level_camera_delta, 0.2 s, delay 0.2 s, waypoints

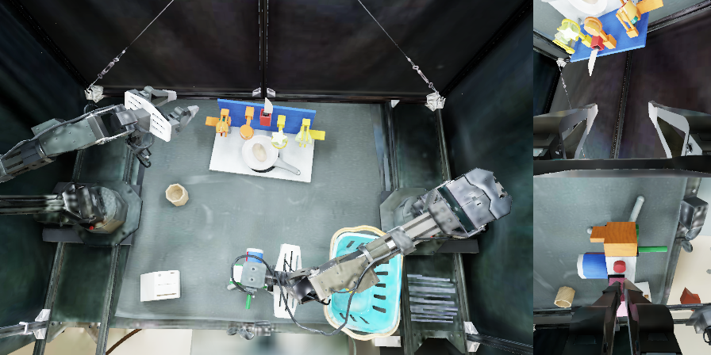R 11 844 11, -43 90 6, -14 0 -99, 0. L -190 701 406, 58 58 57, -76 15 63, 61. Camera 1043, 1 95 30, 100 -1 0

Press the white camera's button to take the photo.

R558461597500530509501 L500501500500500500501
